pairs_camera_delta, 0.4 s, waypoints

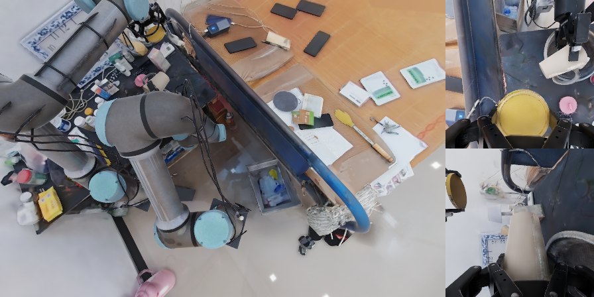R -321 -282 961, -50 -70 51, 26 44 86, 73. L -282 -479 868, 19 24 95, -87 50 4, 82. Camera 909, -19 -24 -95

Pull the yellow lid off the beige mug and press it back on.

R: position x=+48 y=-44 z=+7 rotation rx=-20.4 ry=-23.7 rz=+24.8 grip=-40 | L: position x=+0 y=+0 z=+0 grip=-41
